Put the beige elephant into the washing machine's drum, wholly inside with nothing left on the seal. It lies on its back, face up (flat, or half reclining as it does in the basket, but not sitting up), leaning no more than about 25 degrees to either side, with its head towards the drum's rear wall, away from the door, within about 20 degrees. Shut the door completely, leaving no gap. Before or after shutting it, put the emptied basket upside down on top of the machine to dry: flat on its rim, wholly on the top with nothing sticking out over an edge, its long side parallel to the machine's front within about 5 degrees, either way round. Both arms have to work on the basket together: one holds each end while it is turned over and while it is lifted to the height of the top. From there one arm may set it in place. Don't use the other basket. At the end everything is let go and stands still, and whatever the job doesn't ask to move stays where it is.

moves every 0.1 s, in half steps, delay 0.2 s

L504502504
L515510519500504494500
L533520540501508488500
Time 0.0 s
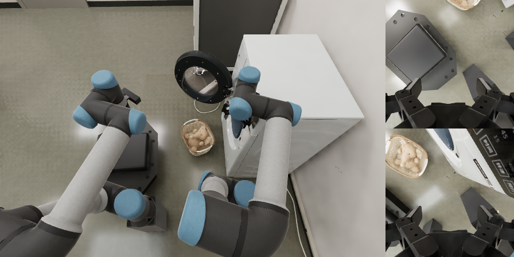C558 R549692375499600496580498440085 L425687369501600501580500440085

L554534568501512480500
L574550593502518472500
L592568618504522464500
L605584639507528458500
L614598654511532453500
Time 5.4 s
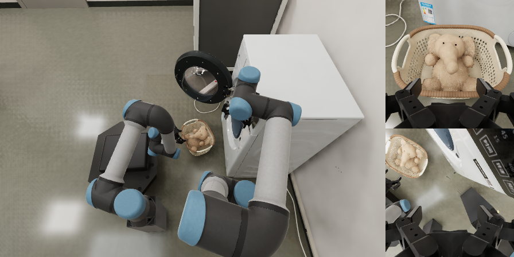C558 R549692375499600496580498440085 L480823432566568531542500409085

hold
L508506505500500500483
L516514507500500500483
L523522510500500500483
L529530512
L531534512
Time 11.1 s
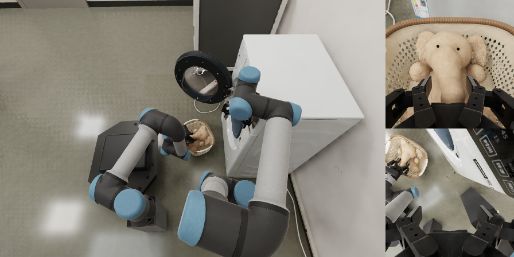C558 R549692375499600496580498440085 L500843441566568530542500409040

L498500500500500500466
L498500500500500500466
L498500500500500500467
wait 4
L500488500
L500476498
L500464500
L502454502
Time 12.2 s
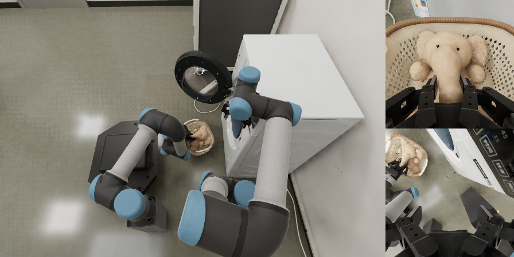C558 R549692375499600496580498440085 L500843440566568530541500409033

L502448504
L504444504
L504442504
L504442504
L504440504
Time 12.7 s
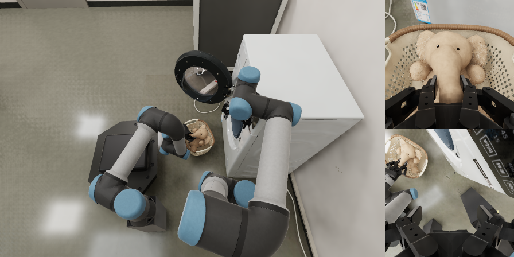C558 R549692375499600496580498440085 L500837440566569530541500409033

L504440504
L504440504
L504440506
L504444506
L504444506
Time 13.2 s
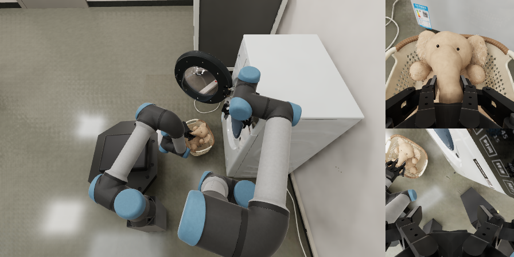C558 R549692375499600496580498440085 L500829440566569530541500409033

L504444504
L504442504
L504440504
L504440504
L504440504
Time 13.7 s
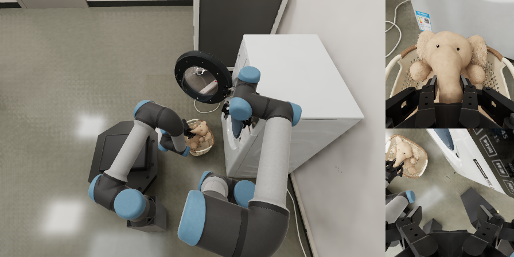C558 R549692375499600496580498440085 L500822440566569530541500409033

L504440504
L504444504
L504444504
L504444504
L504442504
